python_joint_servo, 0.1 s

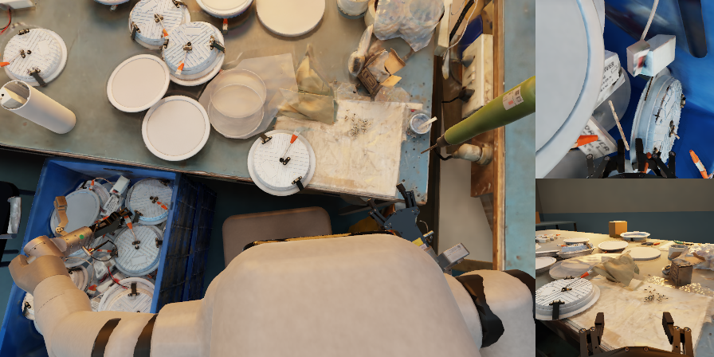R joints -79 11 13 -121 24 -46 29, 174 -240 88, 94 34 0, 34 -94 0, 70. L joints 6 46 -6 -35 -44 55 -53, 241 504 -241, 38 -49 -78, 52 -59 62, 13. Camera 127 42 778, 18 -2 -98, -12 -99 0
right.servo_j([-1.386, 0.191, 0.235, -2.115, 0.416, -0.802, 0.513])
right.gripper.move(0.070)
left.servo_j([0.099, 0.794, -0.106, -0.612, -0.773, 0.961, -0.930])
left.gripper.move(0.013)

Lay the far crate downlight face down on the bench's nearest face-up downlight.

left.servo_j([0.103, 0.787, -0.113, -0.628, -0.782, 0.963, -0.929])
left.gripper.move(0.012)
